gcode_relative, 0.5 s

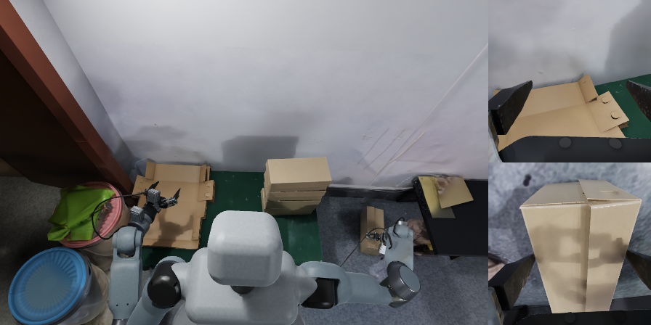R 349 -717 102, 25 -7 -97, 18 98 -2, 100. L 417 325 516, 92 -28 -29, -29 -96 1, 101. Camera -143 9 1606, 53 0 -85, 3 -100 2

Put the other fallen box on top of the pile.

T1 G91 G1 X-0.4 Y-0.3 Z-8.4 A0.1 B0.2 C0.1 S86.8
